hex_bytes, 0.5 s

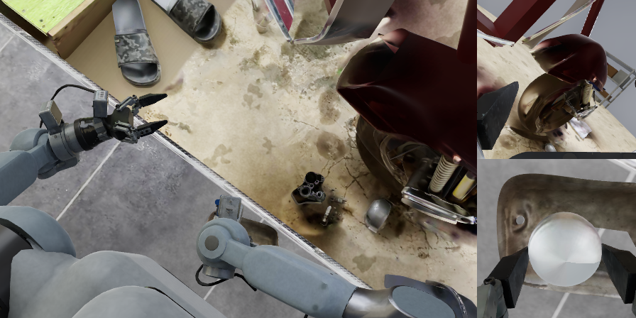R -24 1290 59, 1 100 6, 99 0 -17, 64. L -146 1077 316, 95 -14 28, 11 -66 -74, 101. Camera 1499, 0 98 19, 100 0 0

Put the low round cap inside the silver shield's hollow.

7EF7E989E800800800C47800800800800800800000
